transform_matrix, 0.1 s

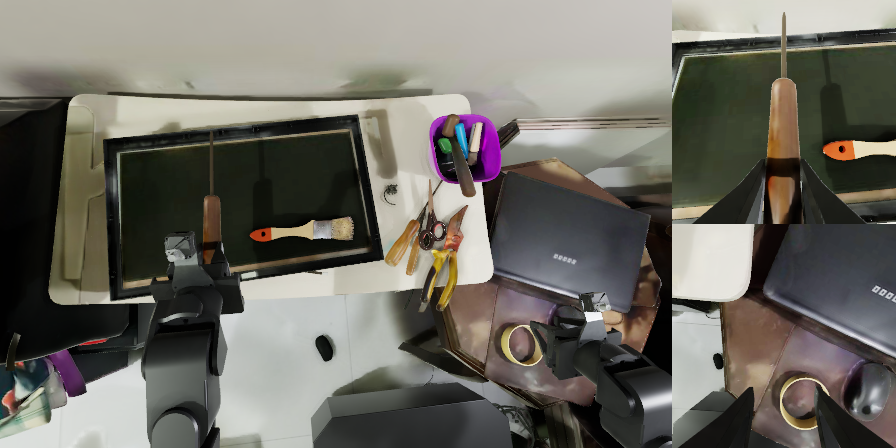R 467 -120 170, 43 1 -90, 7 -100 2, 43. L 633 427 250, 76 -1 -65, -2 -100 -1, 25. Camera 562 302 768, 18 -11 -98, -9 -99 10
right matrix: 0.901 0.071 0.428 0.467 0.073 -0.997 0.011 -0.120 0.428 0.021 -0.904 0.170; gripper: 0.043
left matrix: 0.650 -0.019 0.759 0.633 -0.016 -1.000 -0.011 0.427 0.760 -0.005 -0.650 0.250; gripper: 0.025

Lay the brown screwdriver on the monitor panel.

right matrix: 0.876 -0.080 0.476 0.498 -0.063 -0.997 -0.052 -0.057 0.479 0.016 -0.878 0.190; gripper: 0.055
left matrix: 0.646 -0.005 0.763 0.630 -0.003 -1.000 -0.004 0.507 0.763 0.000 -0.646 0.242; gripper: 0.017
